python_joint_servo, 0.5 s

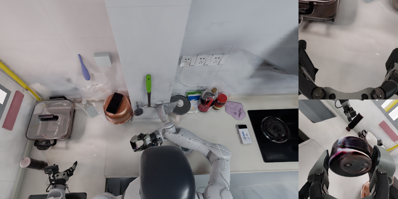R joints -27 -62 12 -90 -86 -34 -40, 301 134 266, -34 94 0, 72 26 64, 68. L joints 168 -53 -139 -112 25 -17 11, 230 568 180, 92 8 -39, 12 -99 7, 120. Camera 76 33 1307, 46 -1 -89, -4 -100 -1
right.servo_j([-0.469, -1.077, 0.215, -1.563, -1.507, -0.586, -0.702])
right.gripper.move(0.068)
left.servo_j([2.927, -0.931, -2.427, -1.961, 0.443, -0.303, 0.194])
left.gripper.move(0.120)

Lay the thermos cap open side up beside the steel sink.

right.gripper.move(0.027)
left.servo_j([2.892, -0.970, -2.552, -2.036, 0.353, -0.577, -0.073])
